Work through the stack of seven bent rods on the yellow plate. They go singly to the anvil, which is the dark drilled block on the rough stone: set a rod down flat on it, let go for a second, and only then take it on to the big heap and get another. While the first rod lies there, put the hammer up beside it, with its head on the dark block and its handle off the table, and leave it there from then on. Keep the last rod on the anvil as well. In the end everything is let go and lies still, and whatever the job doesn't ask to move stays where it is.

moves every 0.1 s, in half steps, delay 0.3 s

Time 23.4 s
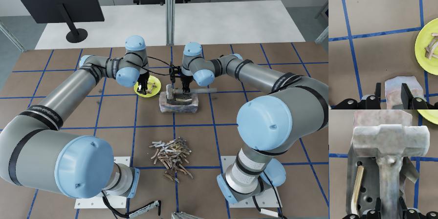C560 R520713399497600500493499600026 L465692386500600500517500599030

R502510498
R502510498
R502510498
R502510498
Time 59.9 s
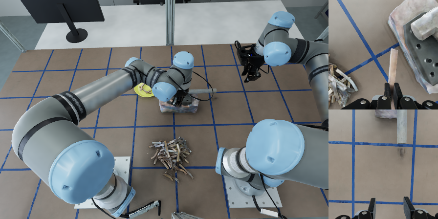C560 R593677393497600501493499600042 L508698362500600500562500578009

L414604331500594500492
L418616339500590500492
L422624345502588500492
L436620373502568500492
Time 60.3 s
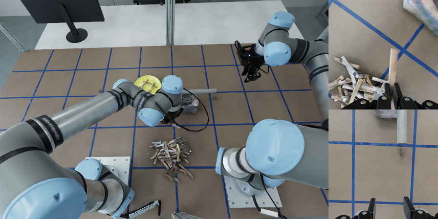C560 R593677393497600501493499600042 L496709338500600500591500542009

L449612399502548500492
L465592434500530500492
L479574460500516500492
L490552480500508502492
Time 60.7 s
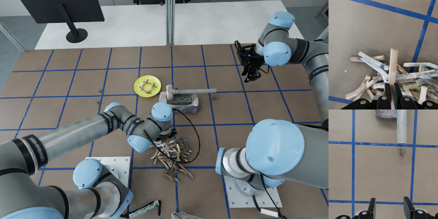C560 R593677393497600501493499600042 L488721323500600500599500515009

L496532490
L498518494
L498510498
L500506498500500500516
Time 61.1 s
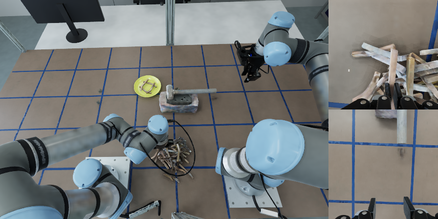C560 R593677393497600501493499600042 L486730319500600500600500509009

L500504500500500500516
L500502500500500500516
L500502500500500500516
L500500500500500500506
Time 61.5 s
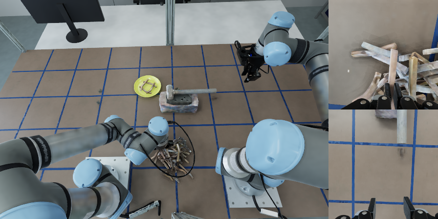C560 R593677393497600501493499600042 L485731319500600500600500509014

hold
hold
L498478506
L498456510
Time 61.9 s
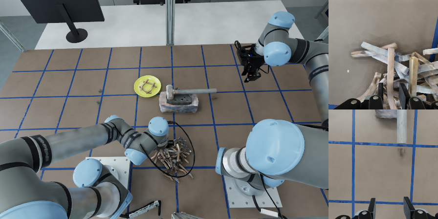C560 R593677393497600501493499600042 L485731319500600500600500509025

L487444550500470500500
L479438588500440500500
L468444632500410500500
L458452665500388498500
L452462689500376498500
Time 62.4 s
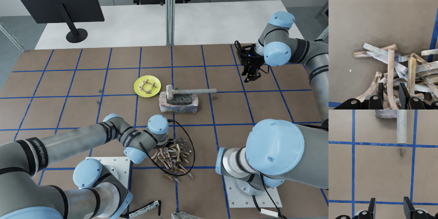C560 R593677393497600501493499600042 L485727321499600500599501514025

L447470703500370498500
L443478713500368500500
L441484721500366500500
L441490725500366500505
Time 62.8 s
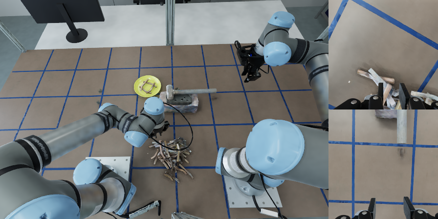C560 R593677393497600501493499600042 L480721341500600500582500557025

L439494727500366500505
L439500727500368500506
L439502729500368500506
L439508729500368500500
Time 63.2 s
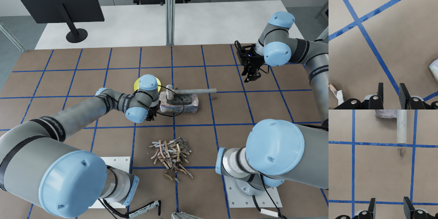C560 R593677393497600501493499600042 L473719367500600500539500592025

L439512727500368500500
L439518727500368500500
L439524727500370500500
L441534721500372500500
